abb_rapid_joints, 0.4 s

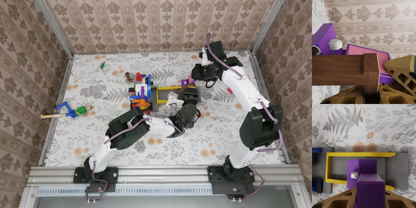R joints 14 97 89 -49 -11 19, 410 -168 200, 46 31 -83, 6 -95 -32, 15. L joints -64 128 77 53 -55 -86, 357 -141 170, 98 -18 0, 0 -3 100, 10. Camera -158 1 948, 49 3 -87, 0 -100 -3
T_ROB_R: MoveAbsJ [14.2,96.8,88.5,-49.2,-11.2,18.6], vmax, fine, tool0;
T_ROB_R: g_MoveTo 15.4;
T_ROB_L: MoveAbsJ [-64.5,127.9,77.3,52.9,-55.5,-86.2], vmax, fine, tool0;
T_ROB_L: g_MoveTo 10.5;

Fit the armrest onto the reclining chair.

T_ROB_R: MoveAbsJ [14.3,97.2,88.6,-49.6,-9.8,18.3], vmax, fine, tool0;
T_ROB_R: g_MoveTo 0.0;
T_ROB_L: MoveAbsJ [-64.7,128.3,77.5,52.6,-54.9,-86.3], vmax, fine, tool0;
T_ROB_L: g_MoveTo 0.0;
